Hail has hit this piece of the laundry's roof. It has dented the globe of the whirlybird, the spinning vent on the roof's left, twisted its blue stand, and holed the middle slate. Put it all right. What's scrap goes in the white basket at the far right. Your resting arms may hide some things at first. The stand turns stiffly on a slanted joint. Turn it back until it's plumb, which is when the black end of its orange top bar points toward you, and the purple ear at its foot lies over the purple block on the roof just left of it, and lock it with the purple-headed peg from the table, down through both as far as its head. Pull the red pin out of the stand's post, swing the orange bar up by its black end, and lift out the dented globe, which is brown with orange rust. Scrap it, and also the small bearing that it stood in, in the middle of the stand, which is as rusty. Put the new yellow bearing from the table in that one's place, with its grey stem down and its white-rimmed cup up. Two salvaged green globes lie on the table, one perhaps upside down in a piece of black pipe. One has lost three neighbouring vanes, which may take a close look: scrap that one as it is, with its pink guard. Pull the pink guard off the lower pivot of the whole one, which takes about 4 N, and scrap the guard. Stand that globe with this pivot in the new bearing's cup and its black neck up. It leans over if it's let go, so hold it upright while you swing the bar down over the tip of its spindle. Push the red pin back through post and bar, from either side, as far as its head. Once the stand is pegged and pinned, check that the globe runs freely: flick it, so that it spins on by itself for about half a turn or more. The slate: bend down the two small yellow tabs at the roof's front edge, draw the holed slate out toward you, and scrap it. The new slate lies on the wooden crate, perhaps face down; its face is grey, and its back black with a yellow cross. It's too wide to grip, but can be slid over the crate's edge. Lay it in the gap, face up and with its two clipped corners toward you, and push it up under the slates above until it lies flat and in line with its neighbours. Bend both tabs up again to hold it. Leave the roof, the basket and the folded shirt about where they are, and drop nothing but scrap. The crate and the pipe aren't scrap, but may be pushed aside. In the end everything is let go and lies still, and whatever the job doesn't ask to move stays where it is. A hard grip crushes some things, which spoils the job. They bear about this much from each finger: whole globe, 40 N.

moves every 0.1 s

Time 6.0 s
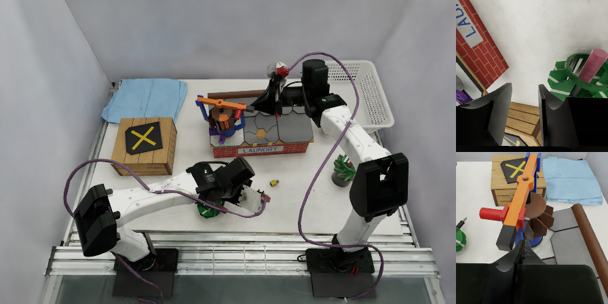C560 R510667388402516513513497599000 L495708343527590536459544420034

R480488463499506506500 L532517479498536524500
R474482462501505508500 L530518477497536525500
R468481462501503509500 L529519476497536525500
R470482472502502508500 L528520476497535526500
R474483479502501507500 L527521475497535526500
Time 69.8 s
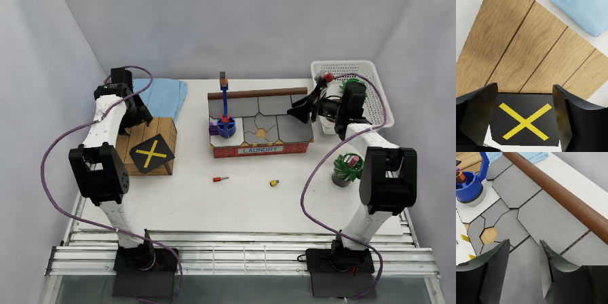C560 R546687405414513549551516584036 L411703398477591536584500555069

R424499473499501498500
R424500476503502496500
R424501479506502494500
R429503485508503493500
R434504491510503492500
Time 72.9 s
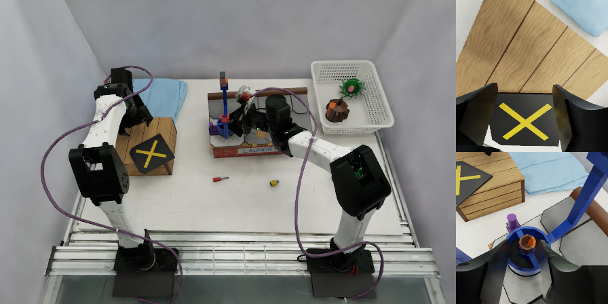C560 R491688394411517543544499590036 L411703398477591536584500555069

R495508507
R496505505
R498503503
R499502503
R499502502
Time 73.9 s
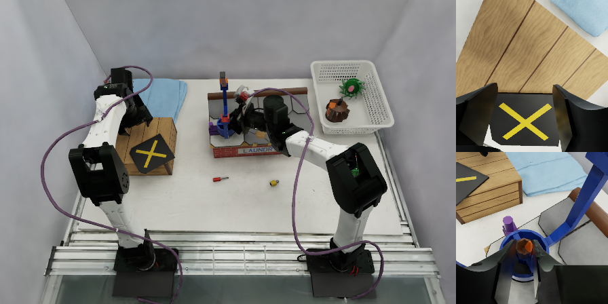C560 R490689395412516544545499589020 L411703398477591536584500555069

R500503500499500500490
R500502500499500500490
R500496499498499499490
R500490499
R500483499
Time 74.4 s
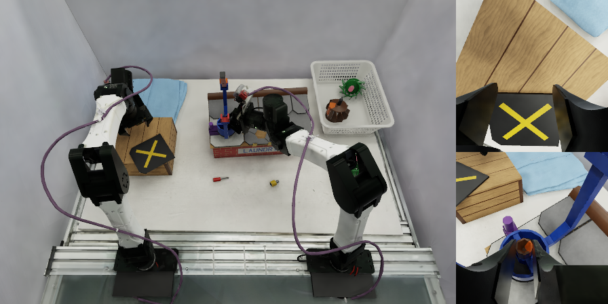C560 R490689396412518544545501589020 L411703398477591536584500555069

R501475500501500500490
R501476499
R501478499503500502490
R501479499504500502490
R501479498504500502490
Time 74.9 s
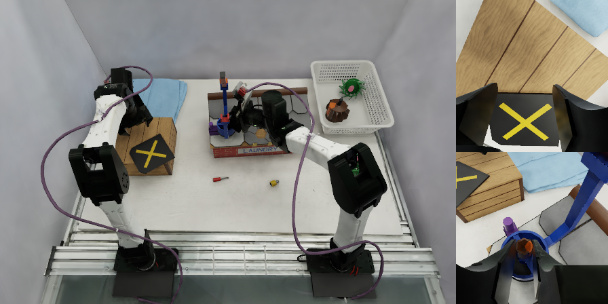C560 R490688396413521544545503589020 L411703398477591536584500555069

R501479498505499502490
R501479498505499502490
R501480498505499502490
R501480499505500502490
R501482498504500502490
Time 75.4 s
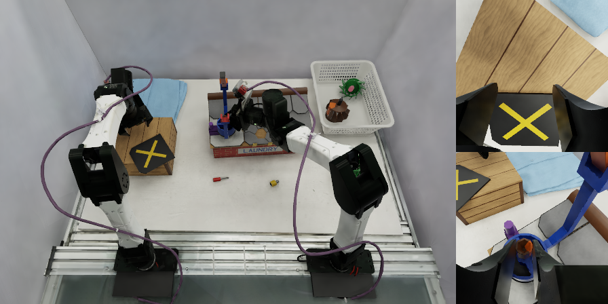C560 R490684396412519544545501589020 L411703398477591536584500555069

R501489499503500502490
hold
R500509500
R500513500497500498490
R500513500497500498490
R500513500497500498490
R500513500497500498490
R501512500497500498490
R500512500497500498490
R501512500497500498490
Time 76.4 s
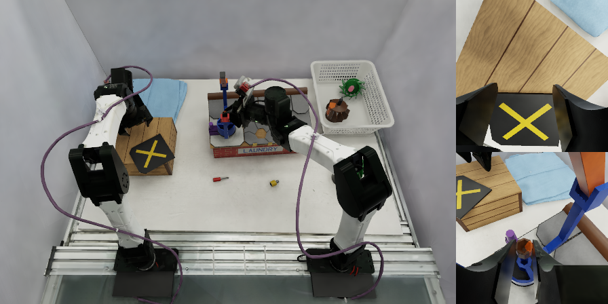C560 R490679396412515545545499589020 L411703398477591536584500555069

R500512500497500498490
R501511499
R501508499
R501504499
R501502499
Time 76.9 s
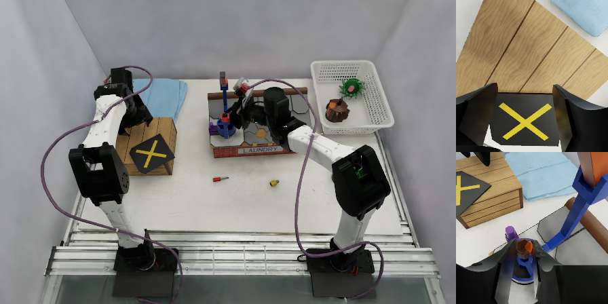C560 R490682396412517545545500589020 L411703398477591536584500555069

R501502499
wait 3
R500498500
R500497500
R514497501501499500490
R528496501500498499490
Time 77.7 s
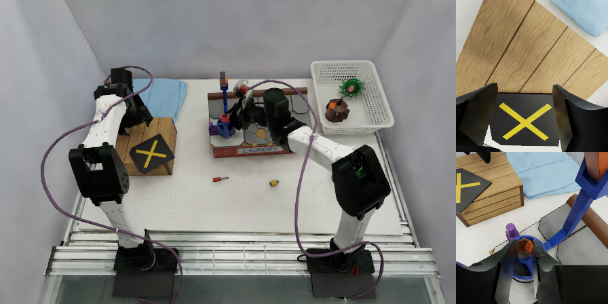C560 R490683395412518544545501589020 L411703398477591536584500555069

R550498503499499496490
R568494508499502494490
R582497509497505492490
R592505513495508489490
R591509509493508490490
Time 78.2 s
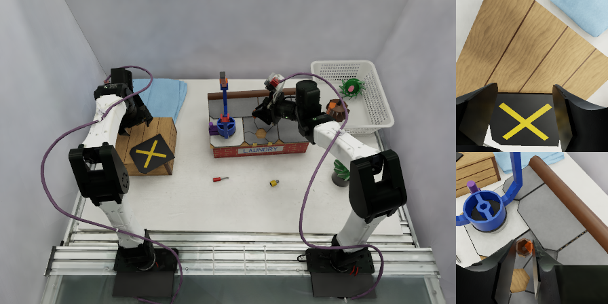C560 R519686402418527550552501585020 L411703398477591536584500555069

R585511503491506490490
R582508501491506491490
R582503502492507492490
R581497507493508493490
R581498509493509494490
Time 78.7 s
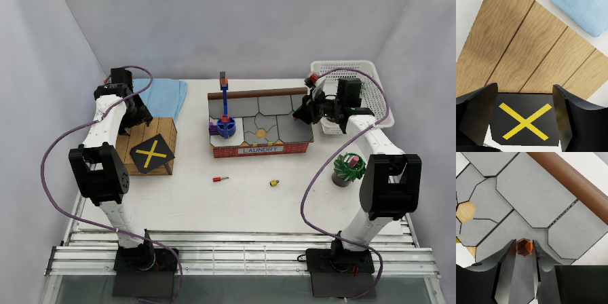C560 R551693405429542557564505576020 L411703398477591536584500555069

R580507512491510494490
R580517512488510494490
R580523514486511494490
R580523516486512493490
R579525520487513491490
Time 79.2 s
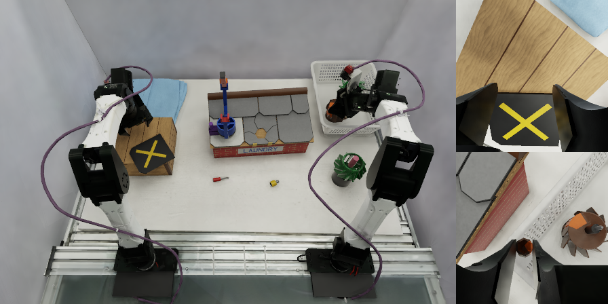C560 R585698412444554562577507563020 L411703398477591536584500555069

R578528522487513490490
R569530522488511491490
R561531521489510491490
R544524515492508493490
R531515512495505495490
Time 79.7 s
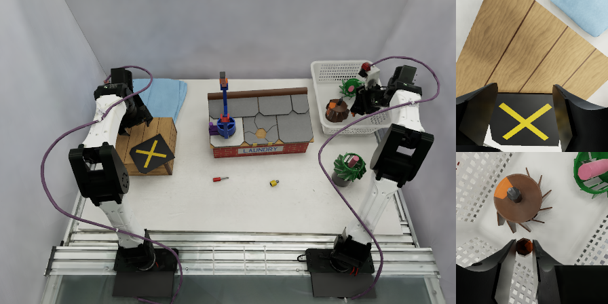C560 R612711422460567562586506550020 L411703398477591536584500555069

R517504506497503497490
R510496504
R507494500
R505494499
R505494499
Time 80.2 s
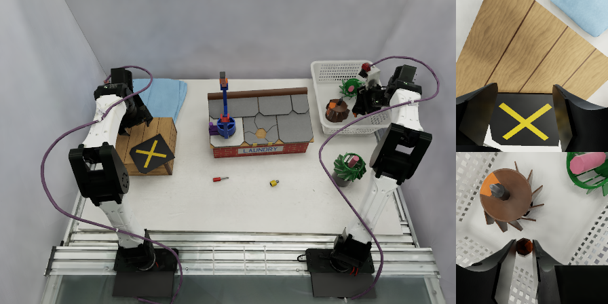C560 R614714424462570561587505549020 L411703398477591536584500555069

R505493500
R505494500
R504496500
hold
R499503499
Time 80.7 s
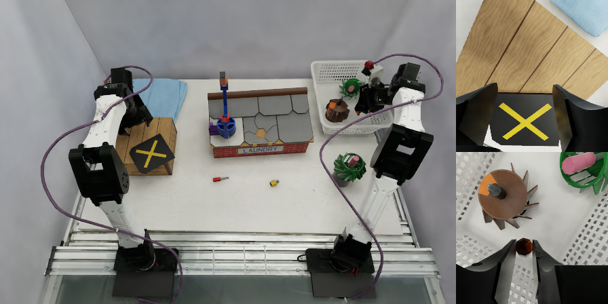C560 R616711424463570561588504548020 L411703398477591536584500555069

R498503500
R499502500
R499502500
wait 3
R499501500500500500524
R499501500500500500524
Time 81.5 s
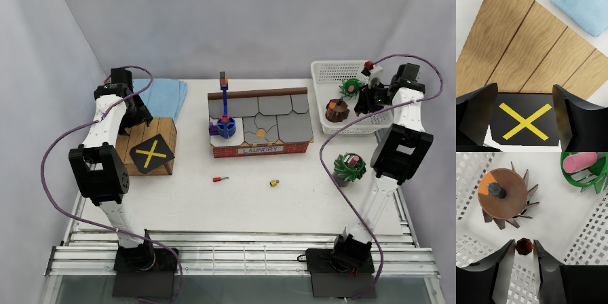C560 R616712424463570561588504548032 L411703398477591536584500555069

R499501500500500500520
hold
hold
hold
hold
R500491489497498499500
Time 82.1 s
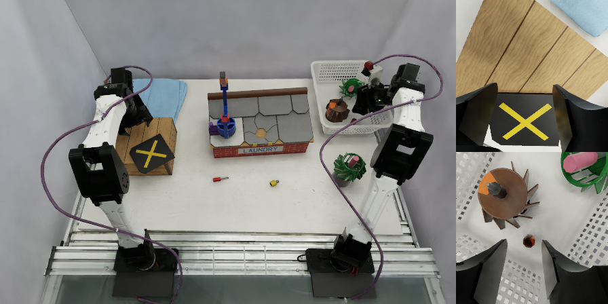C560 R616712424463570561588505548043 L411703398477591536584500555069

R500481478495497497500
R483474459490489490500
R468465446487483483500
R450459440488477478500
R434457437488472476500
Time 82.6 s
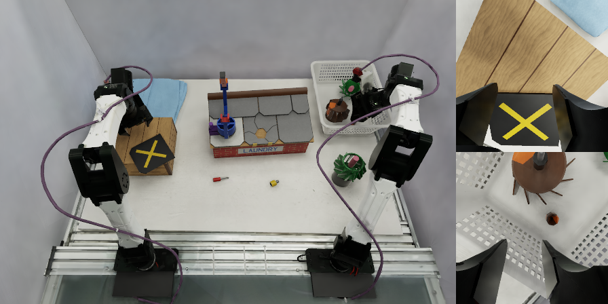C560 R608709410465583544580501560043 L411703398477591536584500555069

R426464439490469476500
R429473441490469476500
R434482443491469476500
R437484446493469475500
R437487449497469475500
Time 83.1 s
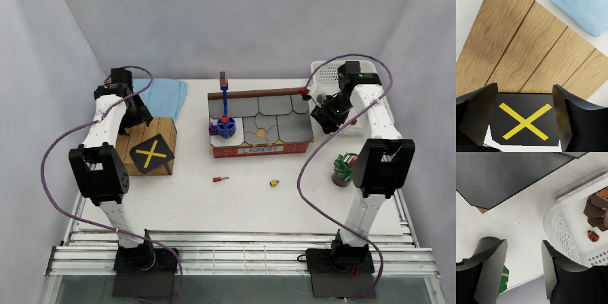C560 R576702393476594522546491588043 L411703398477591536584500555069

R437489451499469476500
R438496452501469477500
R440501455502469478500
R444512454502469478500
R446519457502469479500
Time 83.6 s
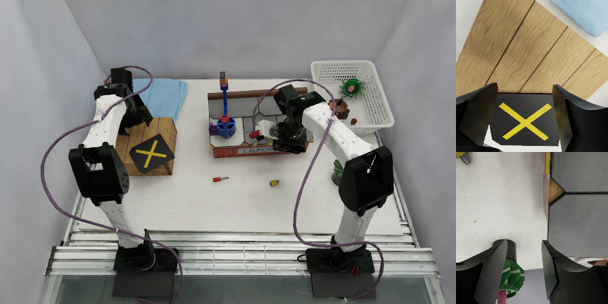C560 R546707374494599511499489599043 L411703398477591536584500555069

R453527457502469479500
R458532458501470480500
R470538462500474481500
R478542467499478482500
R491539478498485486500
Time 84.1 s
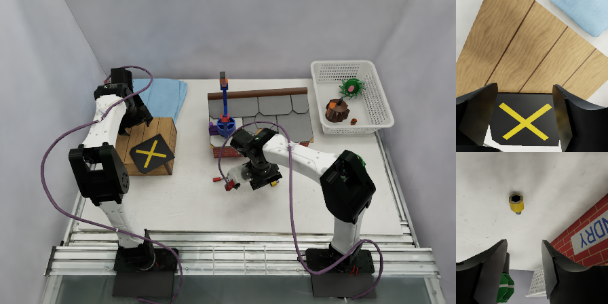C560 R529722356512599508461497592043 L411703398477591536584500555069

R499532486499490489500
R502516495500495494500
R503505500501498496500
R502500501501499497500
R503499500501499497500
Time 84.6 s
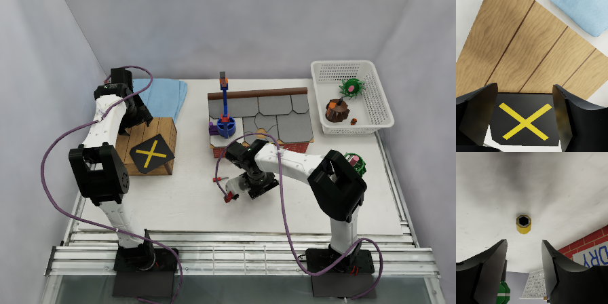C560 R528728354516598508456499590043 L411703398477591536584500555069

R504499499500499496500
R504499498500499496500
R504499498500499497500
R503498498
R503498498
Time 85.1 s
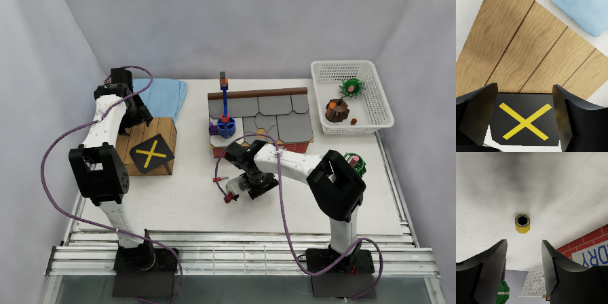C560 R528728354517598510455499589043 L411703398477591536584500555069

R503498498
R502498498
R502499498
hold
hold
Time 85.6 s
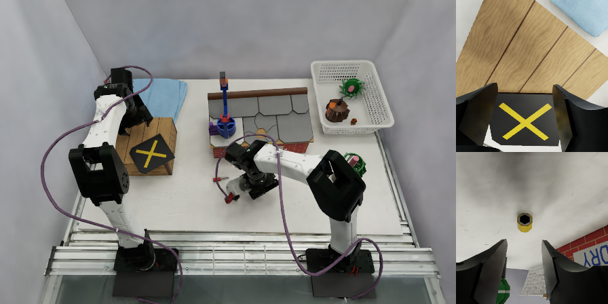C560 R529728354518598509455500589043 L411703398477591536584500555069

hold
R501509502500504501500
R503519504500508501500
R503524504500508501500
R503527504500507501500
R502524504500506501500
R501519505501505502500
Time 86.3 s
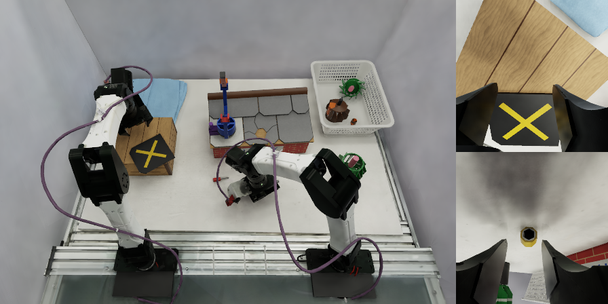C560 R530734353521598507457503590043 L411703398477591536584500555069

R500514506501505503500
R500511505501505503500
R500508505501504502500
R500507504501504502500
R500507503501504502500
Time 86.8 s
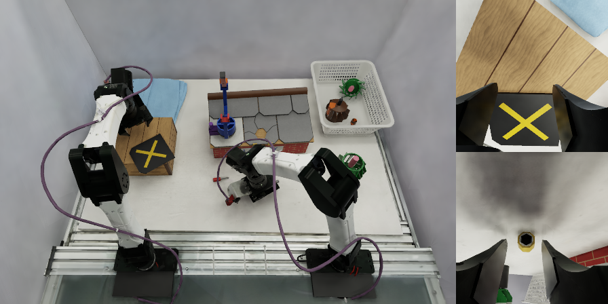C560 R530736354520598508458501591043 L411703398477591536584500555069

R500507503501504502500
R501506502500504501467
R500504502500503501467
R499502500500502501476
R499501500500500501491
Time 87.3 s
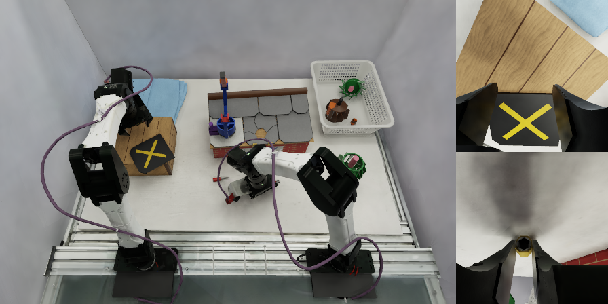C560 R531737355520598508461501592019 L411703398477591536584500555069

R499501500500500501492
R500500500499500500492
R500488497496499504490
R501475495493499507490
R502464499491501520490
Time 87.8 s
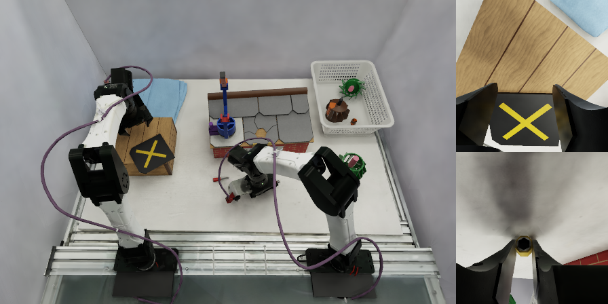C560 R532737354517598504463503593019 L411703398477591536584500555069

R503453502490503531490
R498445508495505540490
R493446508498506543490
R484452505501505542490
R476456507503505542490
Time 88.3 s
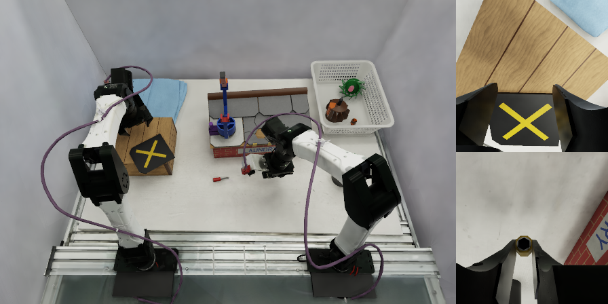C560 R535721359475597501479494598019 L411703398477591536584500555069

R467451512506506543490
R462443517508508544490
R457433522509510545490
R454427523508511546490
R449421525506512546490
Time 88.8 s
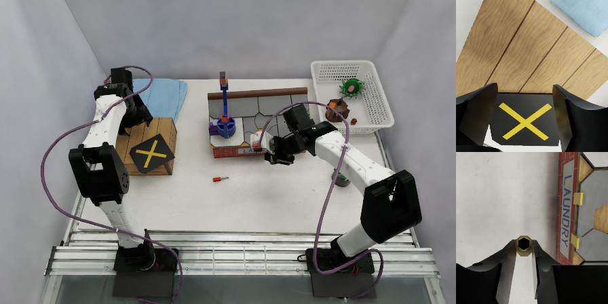C560 R526705366436575515501482598019 L411703398477591536584500555069

R447416527504512547490
R443412532501512546490
R442408537499511545490
R443411545499511542490
R442416554499511538490
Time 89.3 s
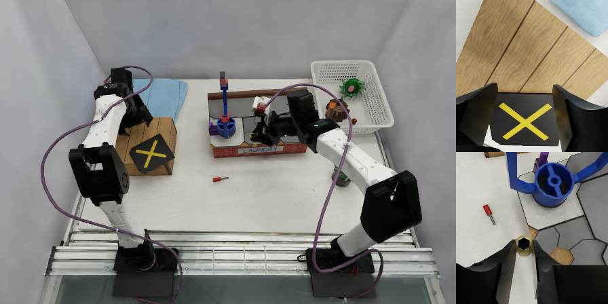C560 R510685379414542529529494596019 L411703398477591536584500555069

R448436551501508530490
R452452543502506523490
R456468530506503516490
R460478523508501512490
R467485516510500509490
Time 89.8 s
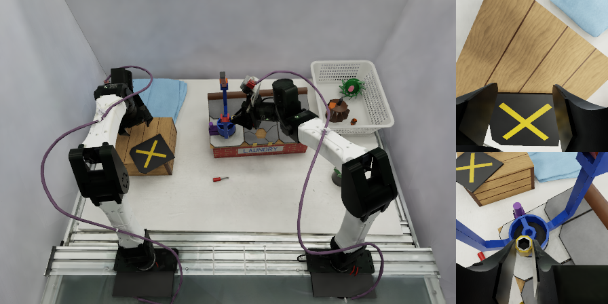C560 R496684392410528533536507593019 L411703398477591536584500555069

R473489513511500507490
R480486510511500506490
R485485507511500506490
R488488504510500505490
R490493502508499504490
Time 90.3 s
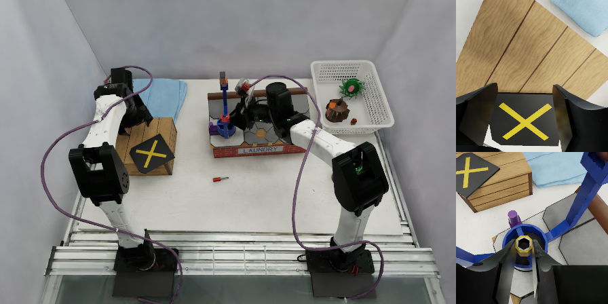C560 R492687395409525534536505593019 L411703398477591536584500555069

R491493501507499503490
R491491501507499503490
R492491500506499503490
R492491500506499503490
R492490499505499502490
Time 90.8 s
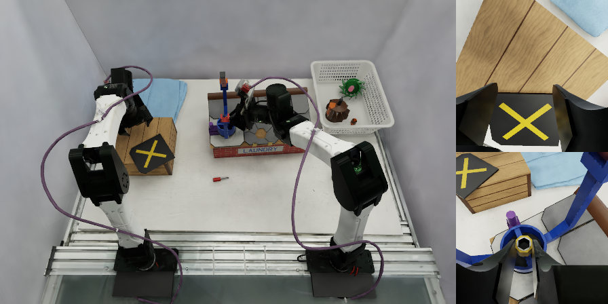C560 R492687395409523534536504593019 L411703398477591536584500555069

R492490499505499502490
R493490499505499502490
R495491500504500502490
R498493502503500501490
R500496502
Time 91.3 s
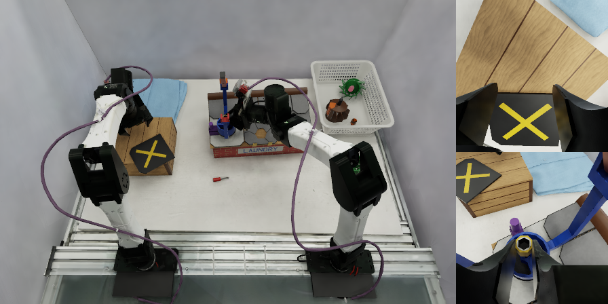C560 R490685395408520534535501594019 L411703398477591536584500555069

R501497501
R501498501
R501498501
R501498501
R500498501
R500498501
R500497501
R500498501
R500498501
R500498501
R500498501
R500498501
R500498501
R500498501
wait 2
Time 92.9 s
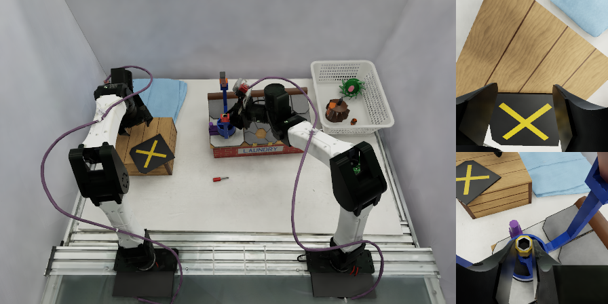C560 R490684395408520534535501594019 L411703398477591536584500555069

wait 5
R502503500
R503506501
R503506501
R502506500
R502506500
R502506500
R502506500
R501508500
R500509500
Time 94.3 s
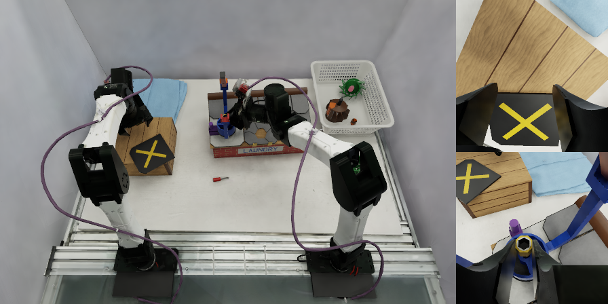C560 R490685395408520534535500594019 L411703398477591536584500555069

R500509500
R501509500
R501509499
R501510499
R501510499
